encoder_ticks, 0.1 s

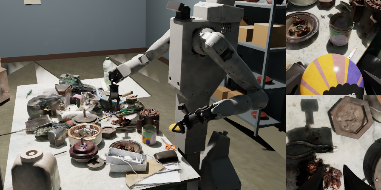R joints -30 -47 51 108 -2 -54 56, 501 -116 134, 11 37 -92, 97 -25 1, 28. L joints -43 10 33 -130 -6 15 76, 260 311 162, 50 -65 -57, -78 -62 1, 87. Camera 967 1698 912, -32 -88 -34, -94 34 0
1702,1508,2629,3272,2025,1435,2680,28,1557,2157,2427,572,1985,2218,2908,87

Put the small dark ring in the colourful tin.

1691,1454,2657,3265,1828,1428,2502,29,1557,2157,2427,572,1985,2218,2908,46
